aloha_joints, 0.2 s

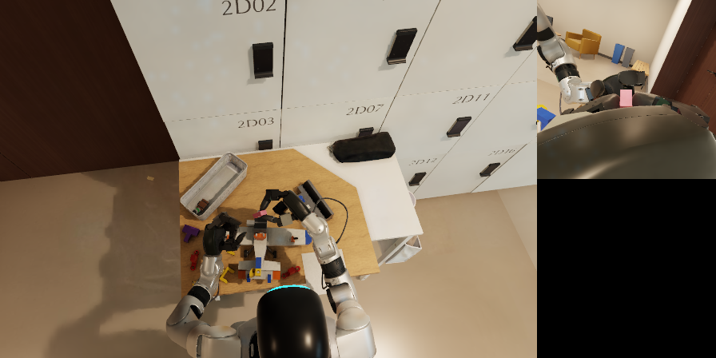R joints -30 -9 10 -1 0 22 22, 332 33 236, -24 97 0, 92 23 32, 10, tips -28 75 128, -26 91 123, -56 43 54. L joints -21 39 -53 22 -56 -61 10, 296 91 228, 4 -90 43, 82 28 51, 22, tips 7 69 129, 3 96 131, 43 42 58. Camera -32 39 1115, 47 -3 -88, -7 -100 0
[-0.373, 0.683, -0.926, 0.385, -0.975, -1.064, 0.167, 0.24, 0.007, 0.069, 0.129, 0.003, 0.096, 0.131, 0.043, 0.042, 0.058, -0.532, -0.149, 0.173, -0.010, -0.007, 0.385, 0.392, 0.11, -0.028, 0.075, 0.128, -0.026, 0.091, 0.123, -0.056, 0.043, 0.054]

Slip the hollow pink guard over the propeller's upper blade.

[-0.372, 0.684, -0.925, 0.384, -0.975, -1.064, 0.168, 0.30, 0.007, 0.069, 0.129, 0.003, 0.096, 0.131, 0.043, 0.042, 0.058, -0.592, -0.155, 0.216, 0.018, -0.092, 0.556, 0.323, 0.00, -0.028, 0.075, 0.128, -0.026, 0.092, 0.123, -0.056, 0.043, 0.054]
